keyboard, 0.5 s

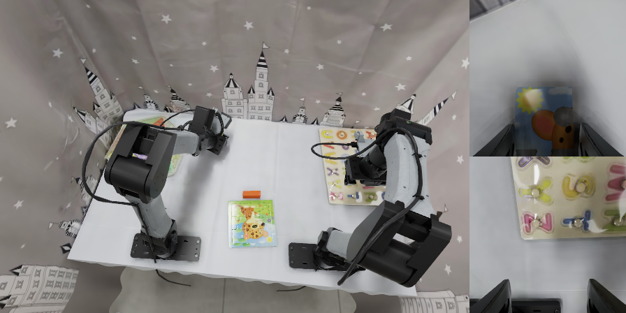R 344 692 289, 0 100 0, 100 0 -6, 54. L -56 813 503, 31 81 51, 85 0 -52, 45. Camera 827, 0 88 47, 100 0 0

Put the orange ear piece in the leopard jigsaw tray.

L> d1 r9 k6 j3 z10
